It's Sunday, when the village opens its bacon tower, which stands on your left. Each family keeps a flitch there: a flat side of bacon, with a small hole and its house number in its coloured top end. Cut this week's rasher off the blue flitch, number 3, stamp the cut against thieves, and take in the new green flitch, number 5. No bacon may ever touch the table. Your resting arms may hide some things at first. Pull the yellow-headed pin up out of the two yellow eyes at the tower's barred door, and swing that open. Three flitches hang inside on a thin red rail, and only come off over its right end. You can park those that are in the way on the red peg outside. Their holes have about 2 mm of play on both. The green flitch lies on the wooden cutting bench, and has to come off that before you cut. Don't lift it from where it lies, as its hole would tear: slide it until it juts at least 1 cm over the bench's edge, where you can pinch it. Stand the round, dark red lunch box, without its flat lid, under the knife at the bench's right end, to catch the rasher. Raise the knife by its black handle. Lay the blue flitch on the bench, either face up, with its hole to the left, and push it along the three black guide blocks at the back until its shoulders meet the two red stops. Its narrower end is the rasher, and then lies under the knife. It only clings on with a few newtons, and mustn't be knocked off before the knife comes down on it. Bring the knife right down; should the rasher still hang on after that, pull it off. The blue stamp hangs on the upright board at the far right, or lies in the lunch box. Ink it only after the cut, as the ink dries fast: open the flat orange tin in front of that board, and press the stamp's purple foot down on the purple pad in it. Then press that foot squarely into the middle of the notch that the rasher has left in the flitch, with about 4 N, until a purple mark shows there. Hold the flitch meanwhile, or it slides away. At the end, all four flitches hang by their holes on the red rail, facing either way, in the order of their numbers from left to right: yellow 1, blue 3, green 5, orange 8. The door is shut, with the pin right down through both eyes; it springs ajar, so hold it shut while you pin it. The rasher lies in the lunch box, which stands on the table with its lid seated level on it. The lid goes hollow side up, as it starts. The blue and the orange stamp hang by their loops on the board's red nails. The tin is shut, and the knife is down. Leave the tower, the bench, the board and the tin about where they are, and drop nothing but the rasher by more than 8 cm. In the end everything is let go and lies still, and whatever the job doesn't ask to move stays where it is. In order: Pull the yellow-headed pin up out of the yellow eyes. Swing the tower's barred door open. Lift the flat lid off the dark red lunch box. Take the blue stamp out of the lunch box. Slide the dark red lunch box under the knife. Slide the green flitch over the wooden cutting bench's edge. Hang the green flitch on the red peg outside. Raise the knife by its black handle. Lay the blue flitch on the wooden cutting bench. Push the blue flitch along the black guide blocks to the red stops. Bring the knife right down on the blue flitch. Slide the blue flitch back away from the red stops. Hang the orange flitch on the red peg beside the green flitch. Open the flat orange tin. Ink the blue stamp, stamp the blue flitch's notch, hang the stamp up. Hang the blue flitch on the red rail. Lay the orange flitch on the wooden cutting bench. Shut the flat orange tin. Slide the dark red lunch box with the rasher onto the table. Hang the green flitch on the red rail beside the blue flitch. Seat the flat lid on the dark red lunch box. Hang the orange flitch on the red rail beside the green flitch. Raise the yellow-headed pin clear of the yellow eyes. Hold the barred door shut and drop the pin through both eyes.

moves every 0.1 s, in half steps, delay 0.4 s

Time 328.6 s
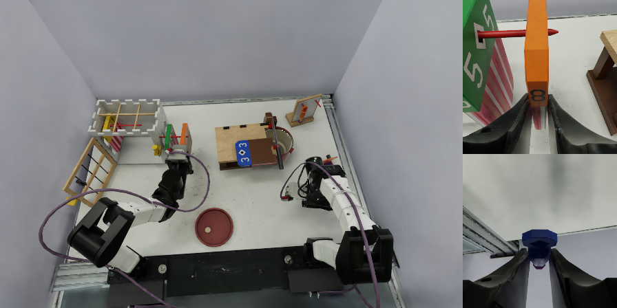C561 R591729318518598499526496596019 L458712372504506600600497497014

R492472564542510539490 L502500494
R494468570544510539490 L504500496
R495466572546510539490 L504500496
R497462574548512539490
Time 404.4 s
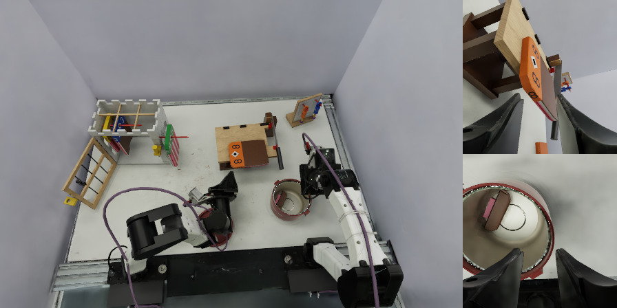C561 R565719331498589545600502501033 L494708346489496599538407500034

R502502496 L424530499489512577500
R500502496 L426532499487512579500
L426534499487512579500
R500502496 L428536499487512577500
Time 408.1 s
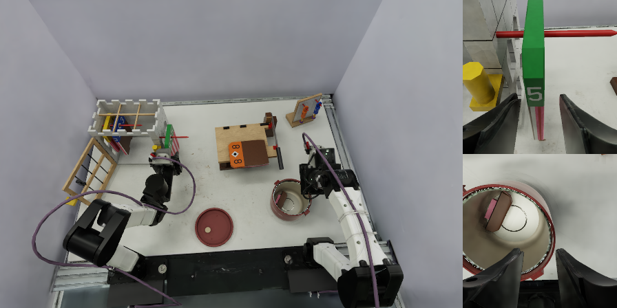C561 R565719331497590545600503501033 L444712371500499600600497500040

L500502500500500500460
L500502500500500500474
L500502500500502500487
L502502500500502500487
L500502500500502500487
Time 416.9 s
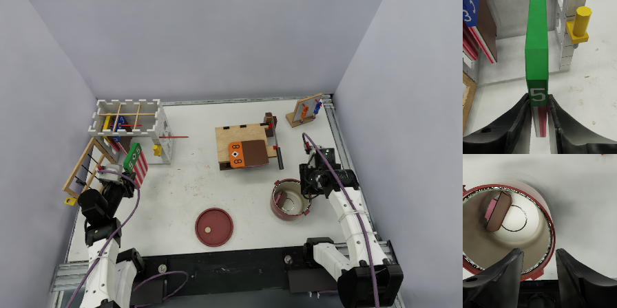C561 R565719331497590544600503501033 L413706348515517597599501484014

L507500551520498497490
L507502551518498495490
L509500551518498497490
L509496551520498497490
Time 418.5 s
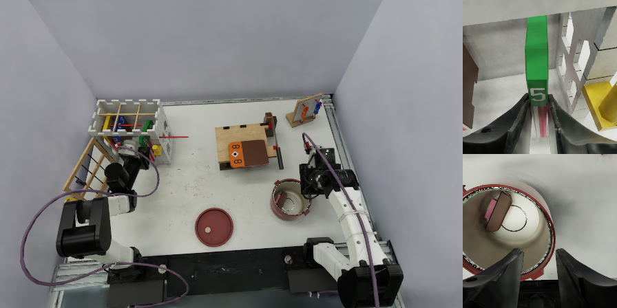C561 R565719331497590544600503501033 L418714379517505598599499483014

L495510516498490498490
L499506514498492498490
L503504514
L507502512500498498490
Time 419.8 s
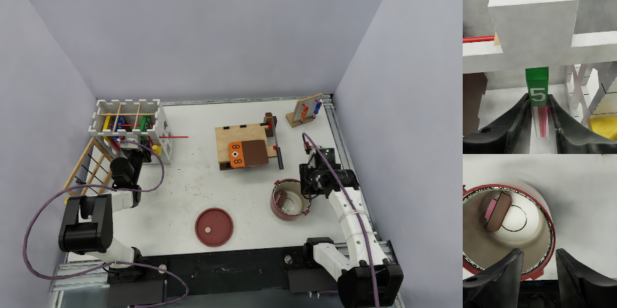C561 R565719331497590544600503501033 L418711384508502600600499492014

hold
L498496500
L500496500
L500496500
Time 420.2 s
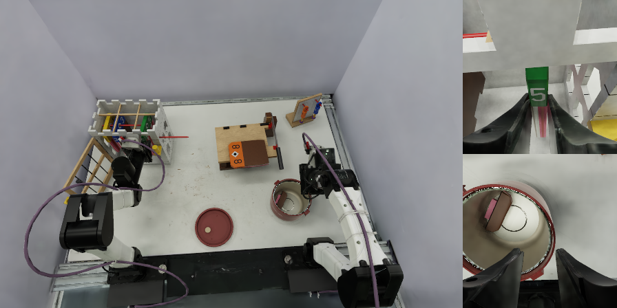C561 R565719331497590544600503501033 L418712385507503600600498493014

L500496500
L500496500
L500496500
L500496500
R485500487494510500500 L500496500
R472500472488522499500
R444498468486518499500
R430492469488512499500
R421482479492508499500
R421478485496506500500
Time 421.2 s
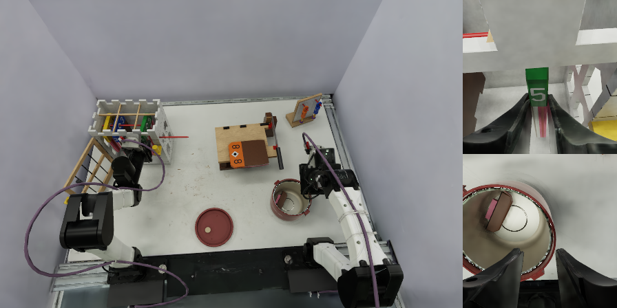C561 R563720330497590543600503500033 L418712385507503600600498493014

R419482487498506500500
R421488485496506500500
R444488490498508500500
R444490492498506500500
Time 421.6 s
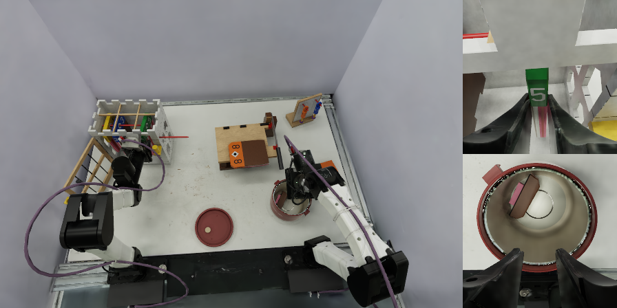C561 R549720325495593536600504503033 L418712385507503600600498493014

R439492490500504500500
R423496485498500498500
R439496488
R440498492500502500500
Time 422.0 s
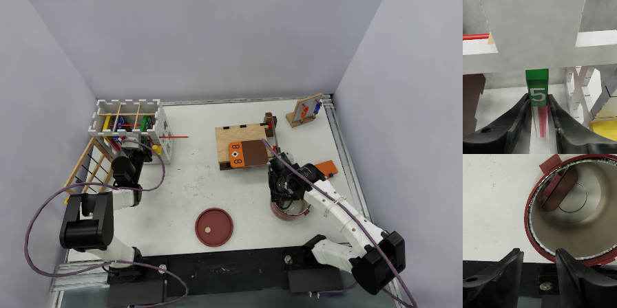C561 R538721322494594533600505505033 L418712385507502600600498493014

R436500494500502500500
R418502491500498502500
R432500496
R432504498502500504500
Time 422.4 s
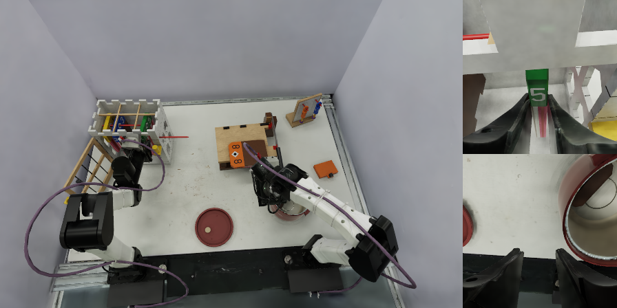C561 R527723318493596528599504510033 L418712385507502600600498493014

R428508497502500506500 L498498500
R410514492500498506500 L496500500
R426510493500498506500
R428516495500498506500 L494500500500498500490
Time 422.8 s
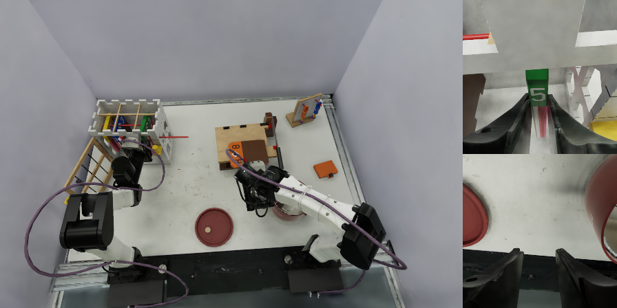C561 R518726315493597524599503514033 L418712385507502600600498493014

R426520495499498508500 L494500500
R416528491499496508500 L490500499
R418544491499494508500 L488500501
R424552495501496510500 L490500499500498500490
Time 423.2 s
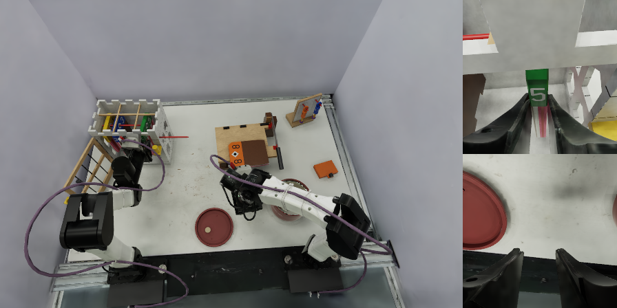C561 R509730313493597522598503518033 L418712385507502600600498493014

R440536502503498510500 L488500499
R472534498502500502500 L488500499
R503534488496502494500 L490500499
R511526487496502494500 L486498501500494500490
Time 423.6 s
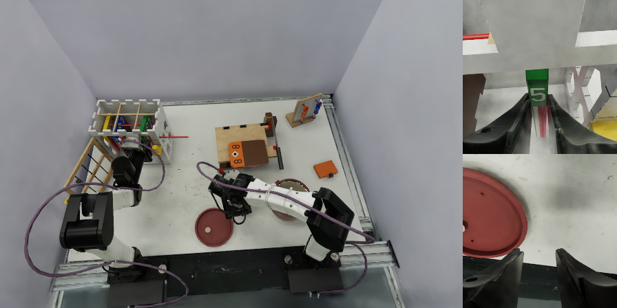C561 R499738311492598519597504522033 L418712385507502600600498493014

R513520487496502494500 L480498501500492500490
R505508492 L474498500500490500490
R500502494 L468498500500490500490
R500502494 L466498500500494500490
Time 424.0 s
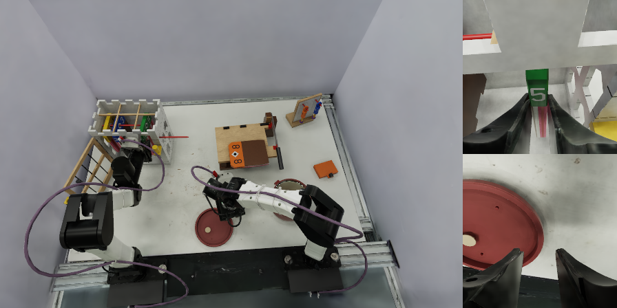C561 R497743311492598519597504523033 L418712385507502600600498493014

R502502494 L468500500
R502502494 L462500502
R502502494 L460500501
R504502496 L472500502
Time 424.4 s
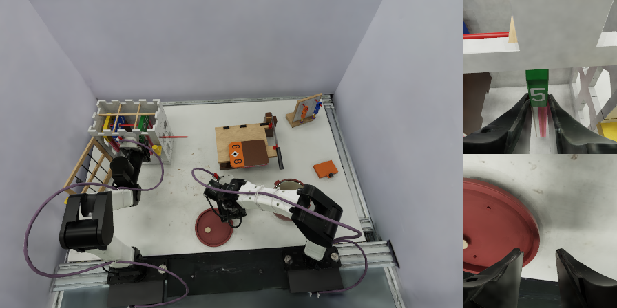C561 R497744310492598519597504523033 L415712385503502600600498497014

R504502498 L468500502
R504500498 L472502504
L470502504
L474502504
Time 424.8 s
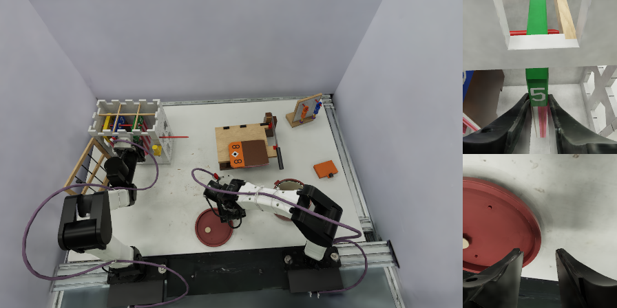C561 R497744310492598519597504523033 L409712385502502600600498498014

L478504503
L482504503
L478504503500498500490
L476504502
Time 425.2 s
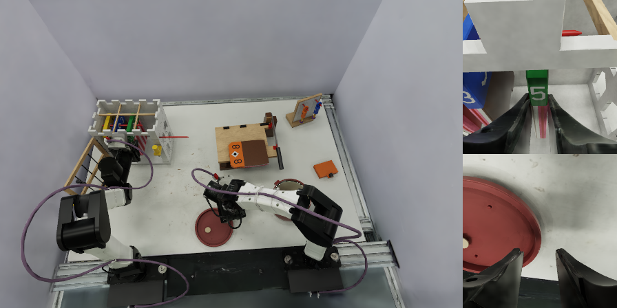C561 R497744310492598518597504522033 L405711385501502600600498499014

L478504503500496500490
L484504503
L488504503
L492504503
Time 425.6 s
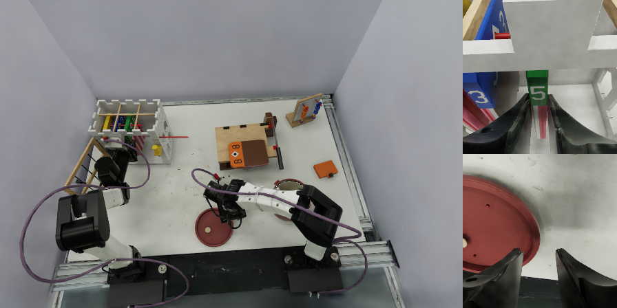C561 R497744310493598518597503522033 L403711385502502600600498498014

L492504503
L492504503
L492504503
L494504504
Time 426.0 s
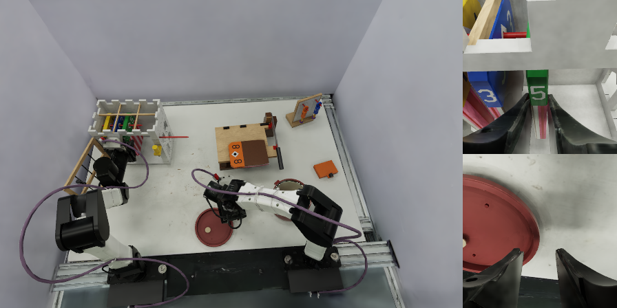C561 R498744309493598518597503522033 L402711385501502600600498499014

L496504502
hold
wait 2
R494504504502500502500
R490508505504502504500
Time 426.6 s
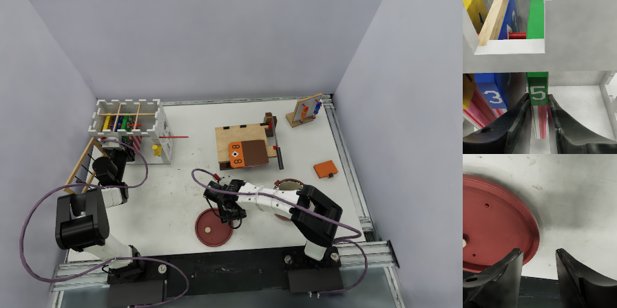C561 R498744309493598518597503522033 L401711385500502600600498500014

R490516505
R490524505
R492532503
R494536504
R498532502502500500500
R502526500502500500500
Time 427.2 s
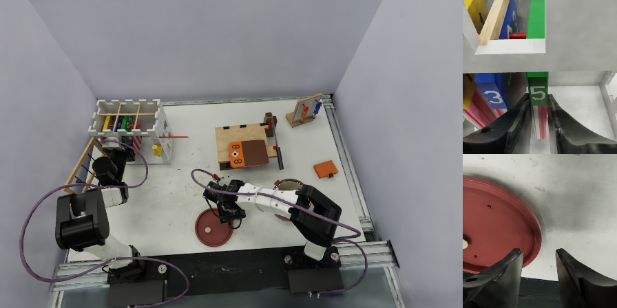C561 R497745310492598518597504522033 L401711385500502600600498500014

R502516500502500500466
R502510502502502500466
R500506504502502500479
R500506504502502500493
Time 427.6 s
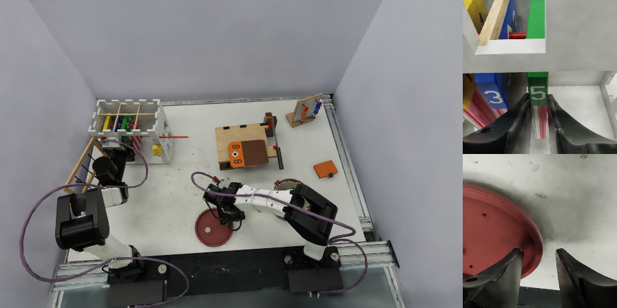C561 R497750309493598518597503522033 L401711385500502600600498500014

R500506504502502500493
R500506504502502500493
R510496499500502496493
R520486493497500492493
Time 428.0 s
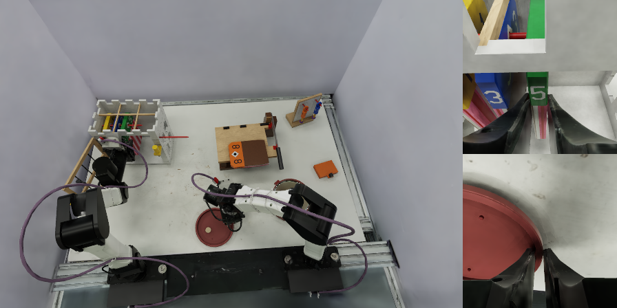C561 R497751309494598518597502522008 L401711385500502600600498500014

R533454488495500486493
R545422485493498482493
R548388497497494490493
R539362515502488502493
R562358530503486510493
R588368542503486508493
R604400539502486504493
R602424529500484502493
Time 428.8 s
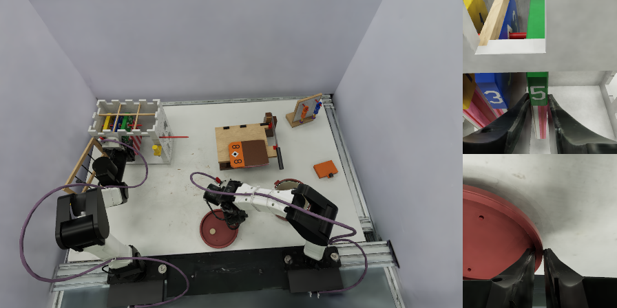C561 R502742307501599515597496523007 L401711385500502600600498500014

R591440520498482502493
R591454516498482502493
R593462514496482502493
R593466512496482502493
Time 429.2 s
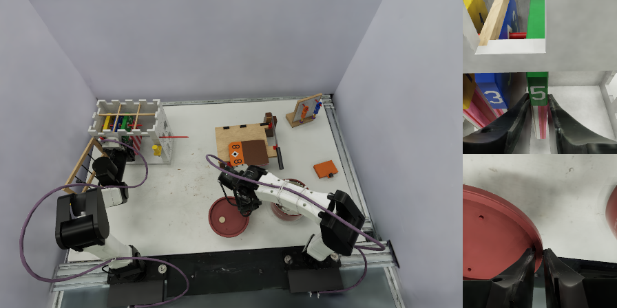C561 R515727315497598519597499524007 L401711385500502600600498500014

R591466514496482504493
R591468514498482504493
R589470514498482506493
R587474516500480506493
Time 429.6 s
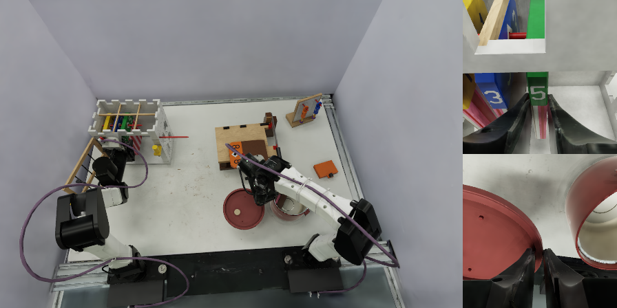C561 R528721320497598520596498526007 L401711385500502600600498500014

R585478519502480506493
R581480521502480506493
R581488523504482506493
R579492525506484506493
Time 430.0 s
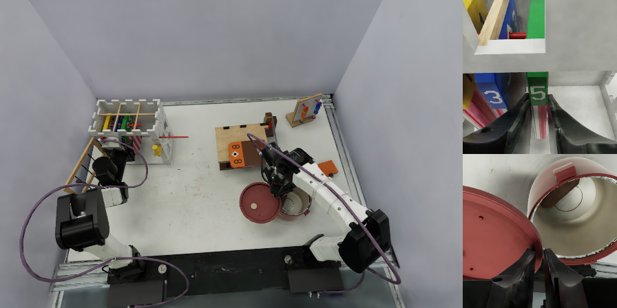C561 R542718325496598520596498527007 L401711385500502600600498500014

R574494529508484506493
R549494523510484507493
R537504524512490507493
R529512524509496509493
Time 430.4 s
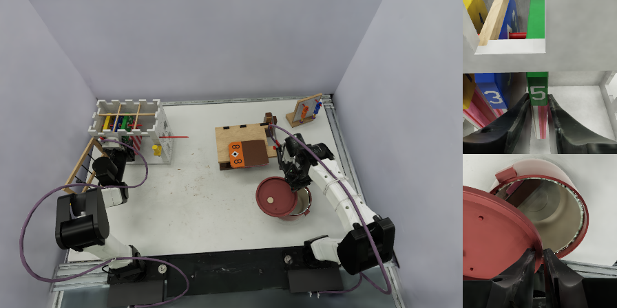C561 R557717330497598520596497528007 L401711385500502600600498500014

R527514524509502509493
R526512526511504509493
R515508523510500507493
R505510510505498508493
